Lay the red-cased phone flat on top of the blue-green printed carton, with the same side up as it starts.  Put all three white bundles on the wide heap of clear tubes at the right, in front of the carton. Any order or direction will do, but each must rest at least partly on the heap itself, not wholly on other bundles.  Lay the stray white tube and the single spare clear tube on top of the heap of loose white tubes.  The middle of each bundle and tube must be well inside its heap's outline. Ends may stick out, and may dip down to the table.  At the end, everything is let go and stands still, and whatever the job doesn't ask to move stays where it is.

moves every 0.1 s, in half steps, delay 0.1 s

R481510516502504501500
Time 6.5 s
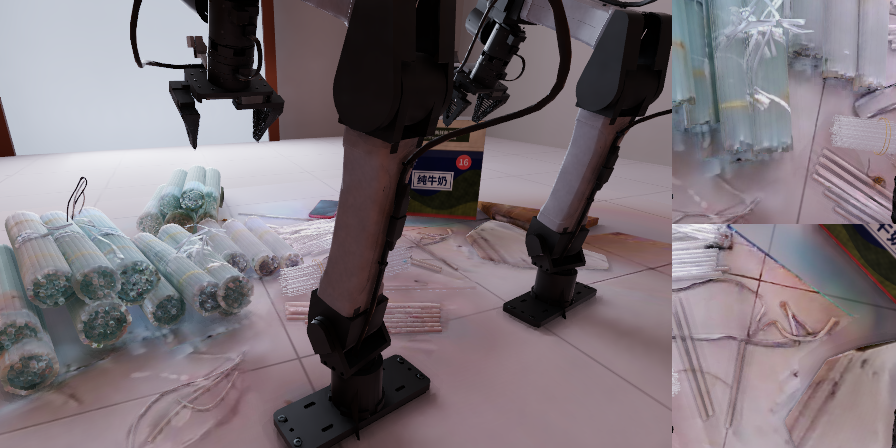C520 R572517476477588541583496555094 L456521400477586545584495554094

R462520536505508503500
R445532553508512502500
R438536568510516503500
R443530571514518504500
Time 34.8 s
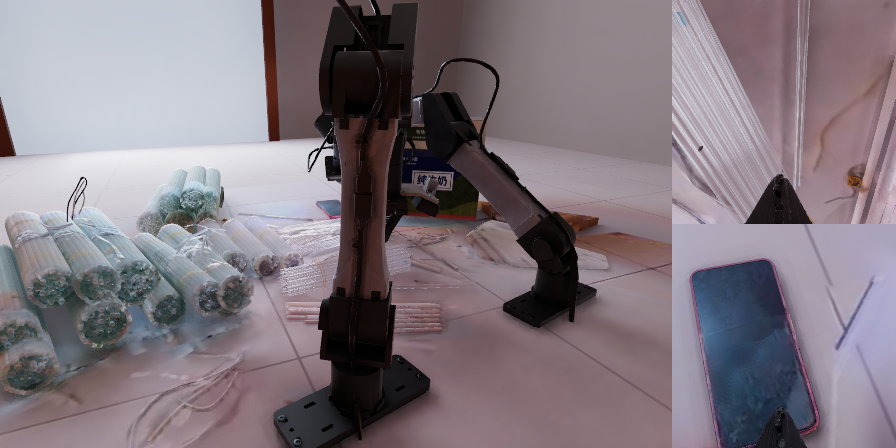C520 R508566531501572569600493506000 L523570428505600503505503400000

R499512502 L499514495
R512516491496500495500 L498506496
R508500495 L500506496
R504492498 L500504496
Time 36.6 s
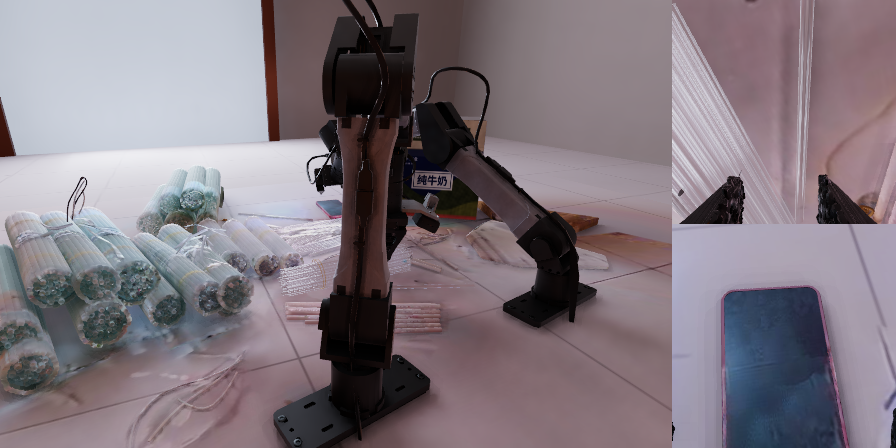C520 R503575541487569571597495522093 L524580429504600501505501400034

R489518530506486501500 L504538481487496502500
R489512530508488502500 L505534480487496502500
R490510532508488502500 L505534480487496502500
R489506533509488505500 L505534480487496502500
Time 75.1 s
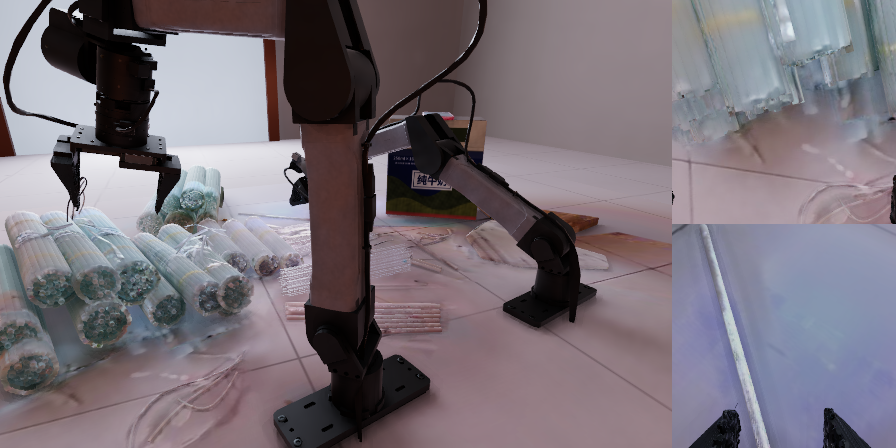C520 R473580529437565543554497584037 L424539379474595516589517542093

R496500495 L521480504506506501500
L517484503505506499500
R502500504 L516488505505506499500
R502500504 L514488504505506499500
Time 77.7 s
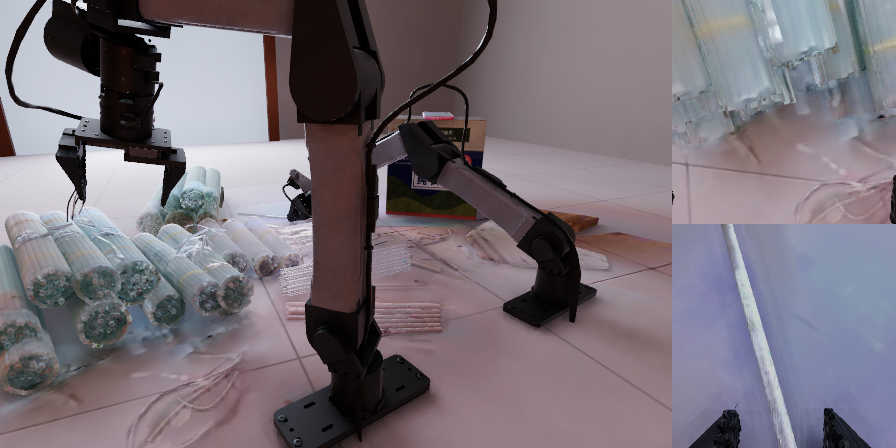C520 R472590527436564541552497586037 L426537379474595519590516540093

R520582475488502486500 L503498499
R522582476488502486500
R523584474486502485500
R523584474486502485500
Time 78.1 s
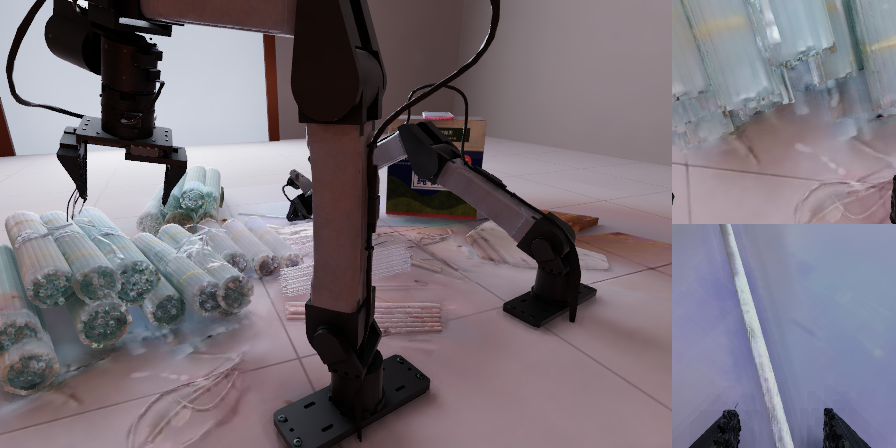C520 R471590528434563542552496586037 L426537379475595519590516540093

R524586472484502483500
R525588473484502483495
R524588472485502482495
R525588473485502482490
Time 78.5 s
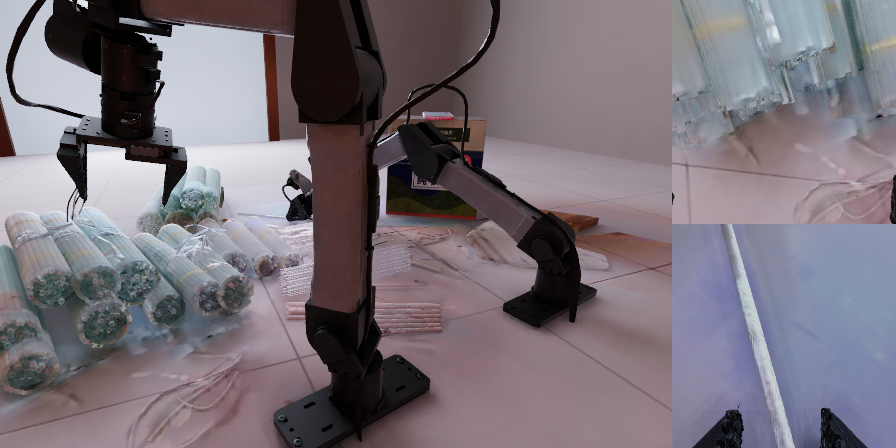C520 R471590527434562542551496586034 L426537379474595519590516540093

R527590474485502482490
R529590475484504481490
R532592477484504481490
R534592479485504479490
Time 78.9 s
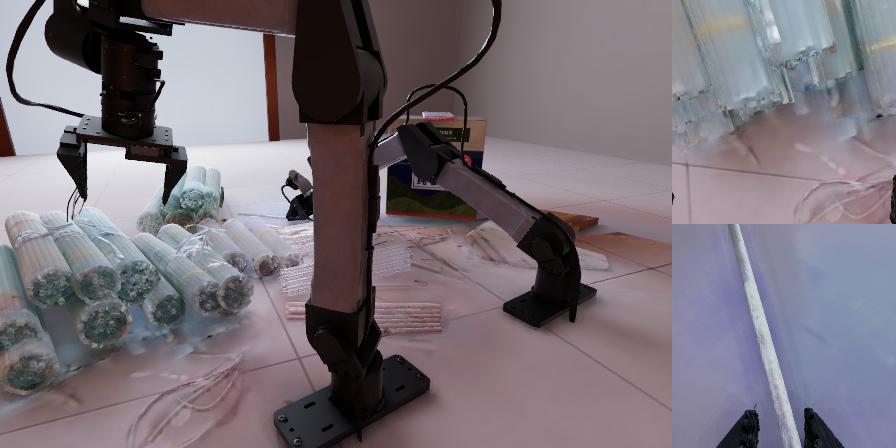C520 R470590527433561541550497586020 L426537379474595520590516540093

R536594480485506479491
R536594480485506479493
R537596481485506479495
R532572486487506483495
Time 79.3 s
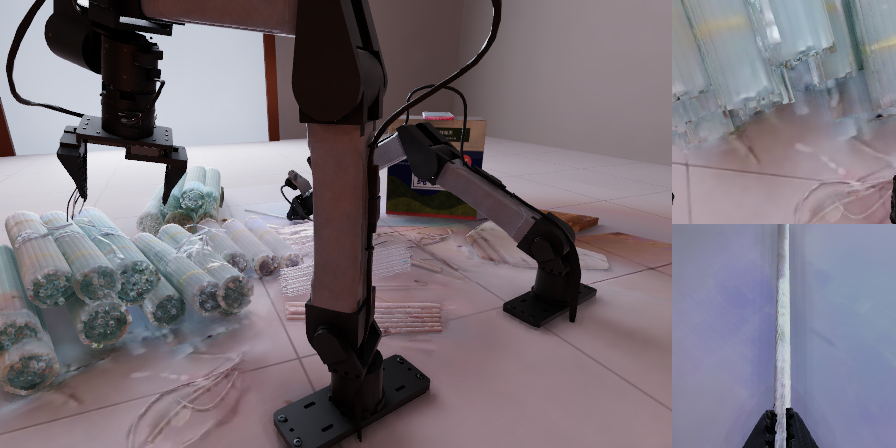C520 R469590526432561541549497587006 L426537379474595520590516540093

R529550492489506487495
R524528496493506489495
R519508500495506490505
R517508499495506490500
R519510500495506490500
R518510501496506491500
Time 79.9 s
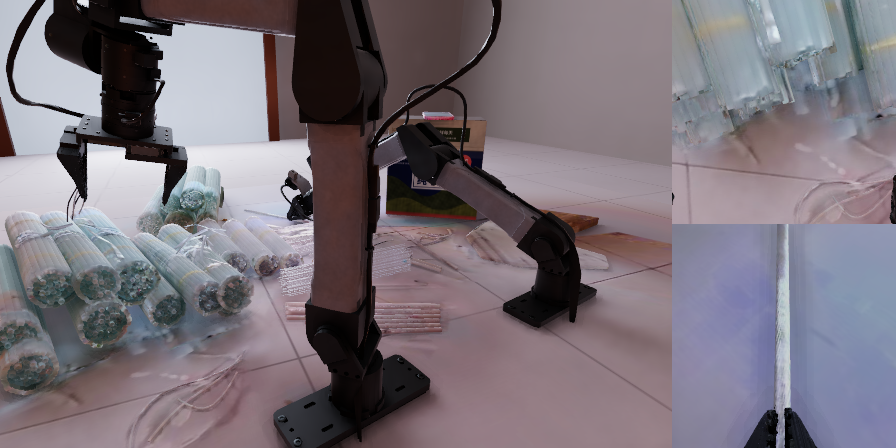C520 R469590526432561541549497587006 L426537379474595520590516540093

R518510501495506492500
R518510501495506492500
R517510499495506492500
R517510499496506491500
R516510500496506491500
R518510501496506491500
R518510501495506492500
R518510501495506492500
R516510500495506492500
R516510500496506491500
R516510500496506491500
R518510501495506492500
R518510501495506492500
R518510501495506492500
R516510500496506491500
R516510500496506491500
R516510500496506491500
R518510501495506492500
R518510501495506492500
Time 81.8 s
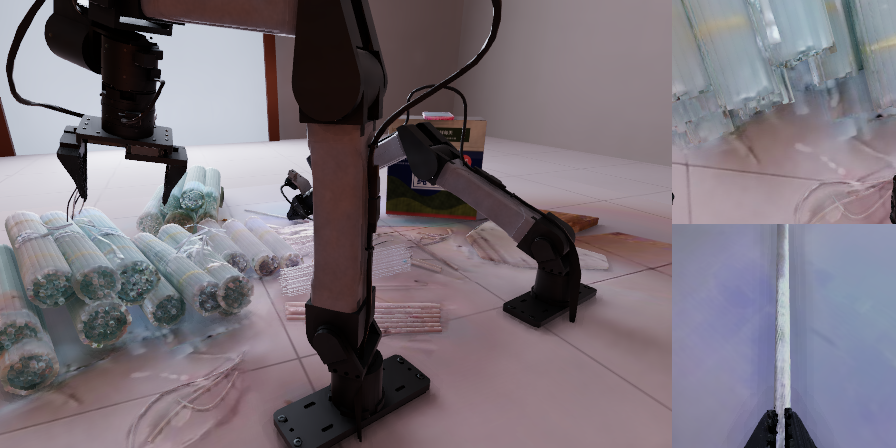C520 R469590526432562540549497587006 L426537379474595520590516540093

R516512500495506492500
R514510499495506492500
R516510500495506492500
R517492499495506492500
R519472495495506492500
R521430492497506493500
R526390488497506493500
R535350481497502493500
R529360487
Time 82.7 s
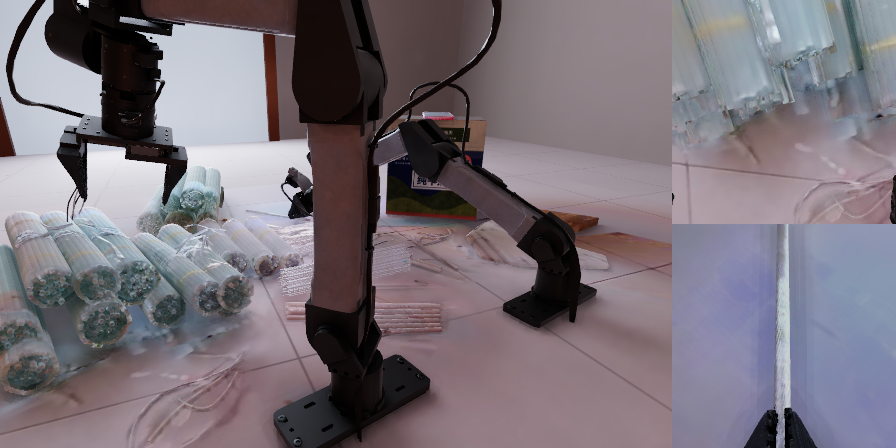C520 R471588525435565538549498587006 L426537379474595520590516540093

R527336486505496503500
R541354475507484504500
R559372464506472506500
R578398456505460508500
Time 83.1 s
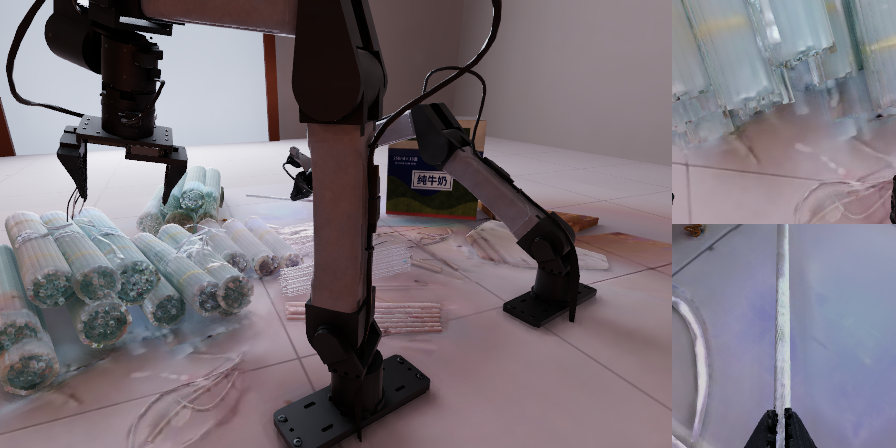C520 R474572521434566536546498589006 L426537379474595520590516540093

R588426455503452507500
R586450451502446508500
R579464443502442508500
R576470432500440507500
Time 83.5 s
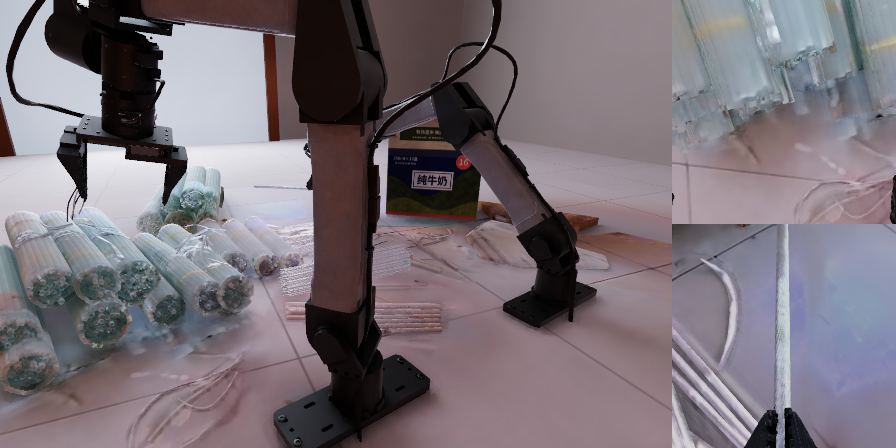C520 R486566519427565522527498596006 L426537379474595520590516540093

R575466426501438510500
R576474425503440511500
R579486424500442512500
R568510431498450511500
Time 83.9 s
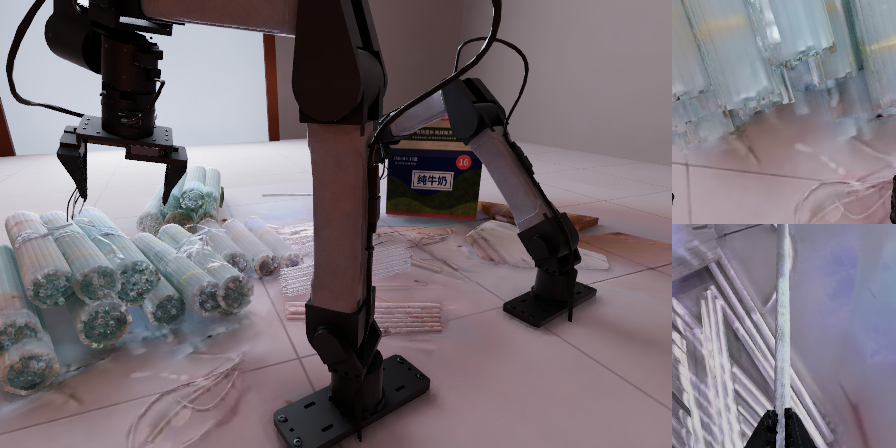C520 R496568513423564502501498600006 L426537379474595520590516540093

R556526438498458511500
R542526446498468508500
R530534455494478506500
R521538466492486505500
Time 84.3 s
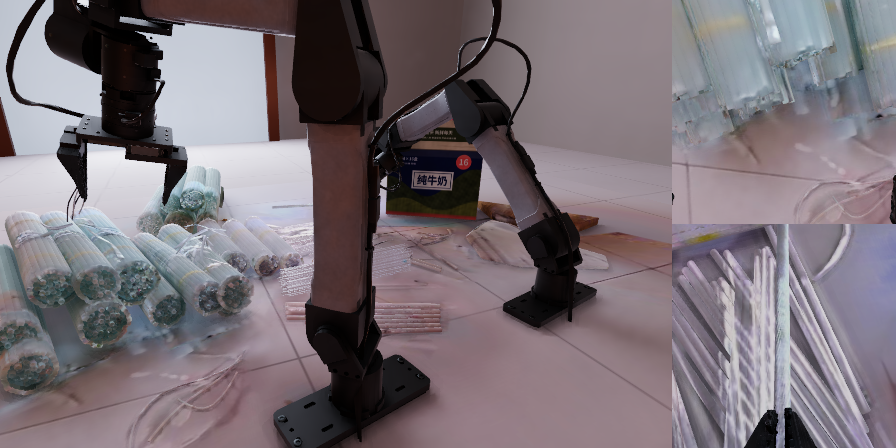C520 R502573509422562489482495598006 L426537379474595520590516540093

R519544472491490504500
R517546480491494504500
R514536485491496504500
R514532488491498504500
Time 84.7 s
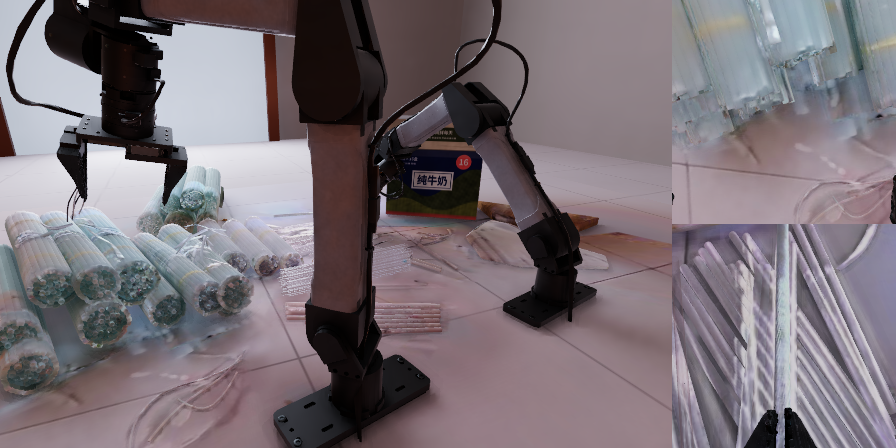C520 R503578506422561486478494597006 L426537379474595520590516540093

R513528487491498504500
R513528487491500504500
R513532487489500503500
R514532488489500503500
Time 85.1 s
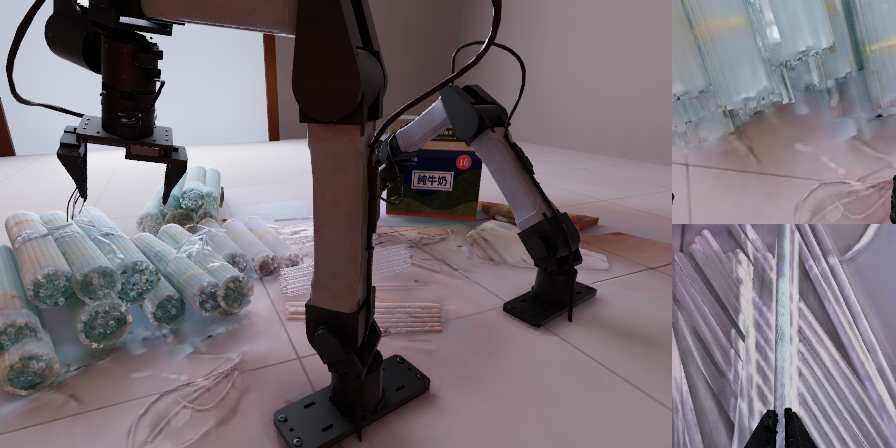C520 R503581506422561486477493597006 L426537379474595520590516540093

R514532488489500503500
R514526485487500502500
R514520485487500502500
R514514485489500503500
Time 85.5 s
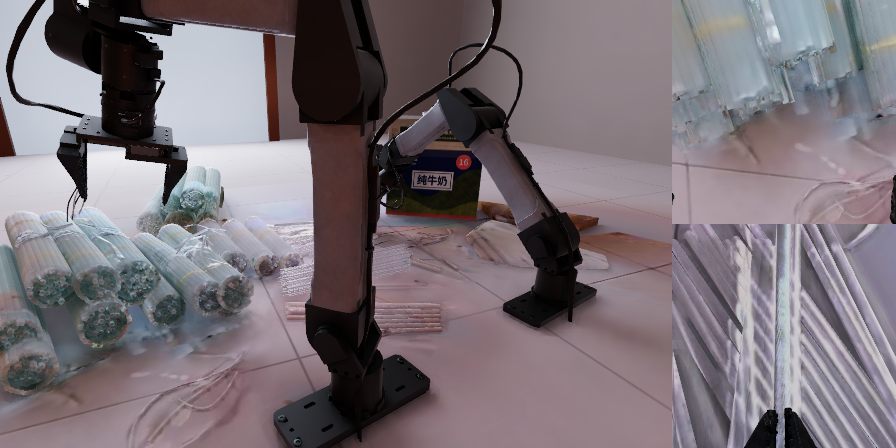C520 R503584506422561486477493597006 L426537379474595520590516540093

R514512485489500503500
R514512485487500502500
R514510485487500502500
R514510485487500502500
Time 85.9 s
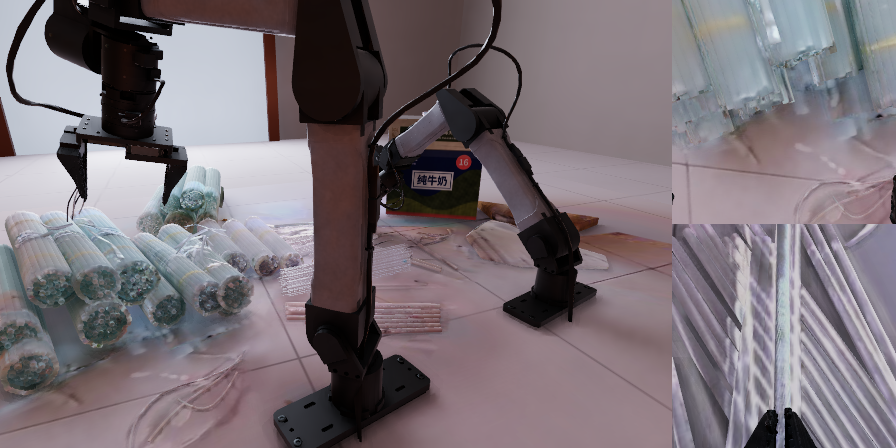C520 R503584506422561486477493597006 L426537379474595520590516540093

R515510486487500502500
R514510485487500502500
R514510485487500502500
R514510485487500502500
R514510485487500502500
R514510485487500502500
R514510485488500500500
R511508490491500499500
R505504491493500500500
